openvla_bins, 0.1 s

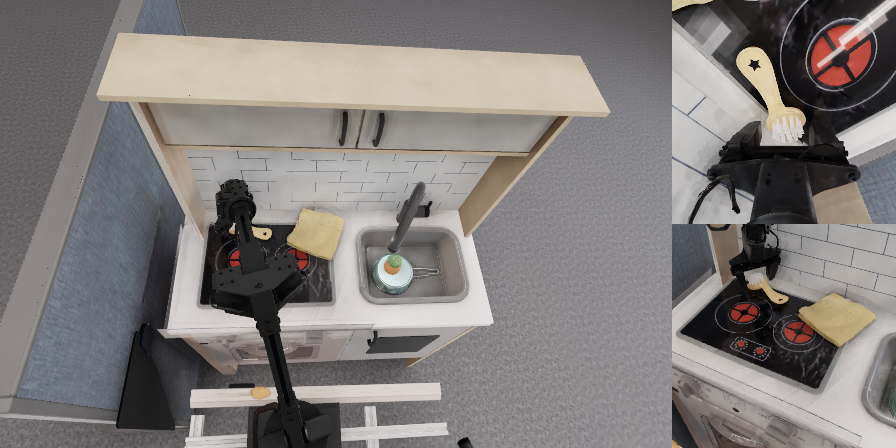R -221 -6 824, -25 34 91, -61 67 -42, 55. Camera 764, 9 -48 -87

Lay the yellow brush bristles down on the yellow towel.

128 129 130 129 128 128 255
